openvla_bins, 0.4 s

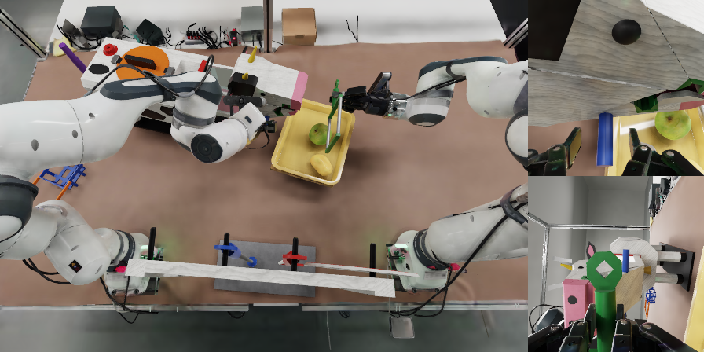R 240 -266 897, -99 -15 3, -2 28 96, 21. L 3 -176 880, 38 -32 87, 92 12 -37, 51. Camera 1040, -2 -35 -94

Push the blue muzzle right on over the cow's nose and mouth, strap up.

121 151 100 145 116 115 1 113 137 106 127 126 127 153
